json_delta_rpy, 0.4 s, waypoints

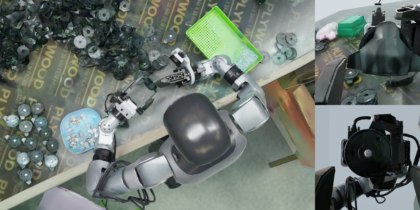R 202 -2 148, 19 93 32, 10 31 -95, 60. L 211 38 154, 23 -97 5, -95 -24 -19, 60. Camera 83 85 1195, 6 -4 -100, -51 -86 1

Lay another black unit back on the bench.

{"right": {"position": {"x": 5.7, "y": 22.2, "z": 12.1}, "rotation": {"roll": 0.0, "pitch": -1.2, "yaw": -1.5}, "grip": 0.74}, "left": {"grip": 0.61}}
